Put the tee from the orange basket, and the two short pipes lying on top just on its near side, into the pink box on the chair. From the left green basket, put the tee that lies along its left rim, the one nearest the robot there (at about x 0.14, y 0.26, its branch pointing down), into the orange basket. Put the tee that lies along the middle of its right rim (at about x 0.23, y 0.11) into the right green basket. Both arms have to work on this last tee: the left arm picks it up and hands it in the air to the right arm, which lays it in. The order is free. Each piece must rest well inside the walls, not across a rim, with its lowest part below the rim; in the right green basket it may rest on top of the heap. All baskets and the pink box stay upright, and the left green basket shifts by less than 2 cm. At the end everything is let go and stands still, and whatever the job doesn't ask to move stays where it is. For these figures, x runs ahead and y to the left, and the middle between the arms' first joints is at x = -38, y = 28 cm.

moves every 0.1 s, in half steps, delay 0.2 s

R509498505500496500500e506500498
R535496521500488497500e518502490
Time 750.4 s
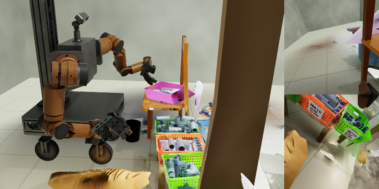C520 R477679576578563493511497599150e387671582 L531680840578563495526461412151e456668877

R569490539499476496500e536504484
R596484561496464495500e554504474
R614478582495456494500e569502467
R625472602492448494500e582496464
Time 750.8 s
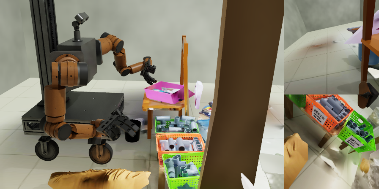C520 R491677585579561507493498600150e394672578 L531680840578563495526461412151e456668877

R626470616489442496500e589488458
R620474624483440498500e598480456
R608480626479440499500e603470455
R595492619475444505500e603458455
